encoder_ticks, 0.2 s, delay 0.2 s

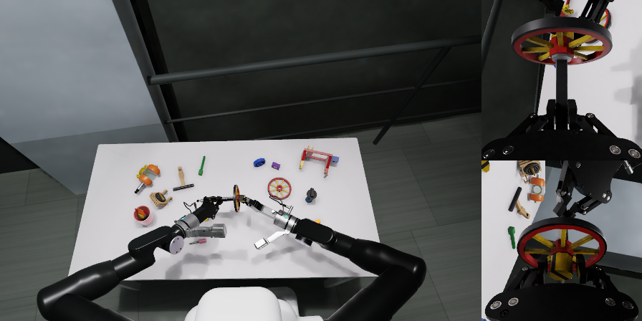R joints 59 54 -97 -101 -38 3 -28, 449 -34 183, 54 84 -9, -10 16 98, 32. L joints -69 64 98 -121 -10 21 0, 454 59 174, 65 -62 -44, -63 -10 -77, 12. Camera 50 -2 1277, 46 -3 -89, -6 -100 0
2722,2663,945,899,1613,2086,1729,32,1266,2779,3160,672,1931,2284,2050,12

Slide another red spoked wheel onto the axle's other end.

2722,2711,939,876,1608,2069,1718,32,1265,2780,3160,672,1931,2284,2050,0
